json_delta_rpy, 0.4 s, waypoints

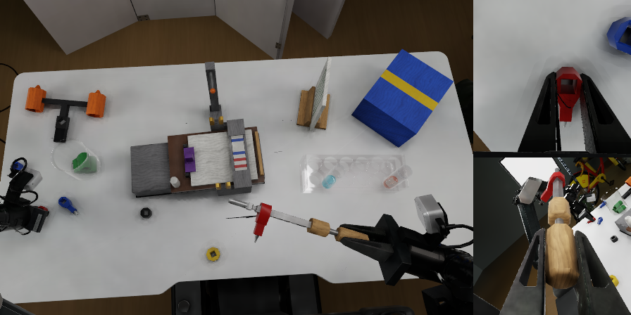R 203 -146 320, 32 93 18, 74 -13 -66, 22. L 329 491 13, 24 -10 -97, -38 -92 0, 22. Camera 159 29 895, 30 -2 -95, -6 -100 0

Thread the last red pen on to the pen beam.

{"right": {"position": {"x": 3.5, "y": -2.5, "z": 0.0}, "rotation": {"roll": -0.5, "pitch": -1.5, "yaw": 0.5}, "grip": 0.00}, "left": {"position": {"x": -0.1, "y": -1.8, "z": 10.5}, "rotation": {"roll": 0.2, "pitch": 0.0, "yaw": 0.1}, "grip": 0.00}}
